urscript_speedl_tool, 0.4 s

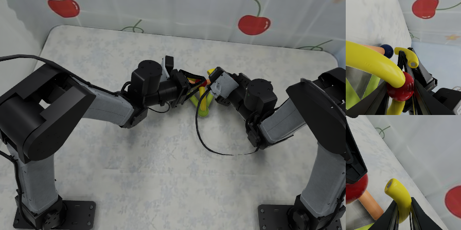R 130 625 411, -45 21 87, 62 -63 47, 17. L 69 615 369, 86 30 41, 27 -95 13, 34. Camera 696, -1 92 40, 100 1 0

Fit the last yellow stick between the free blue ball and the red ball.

speedl(in_tool([0.000, 0.000, -0.001, -0.01, -0.01, 0.01]), a=5) # right
rq_move(255) # right
speedl(in_tool([0.000, 0.000, 0.000, 0.00, 0.00, 0.00]), a=5) # left
rq_move(255) # left
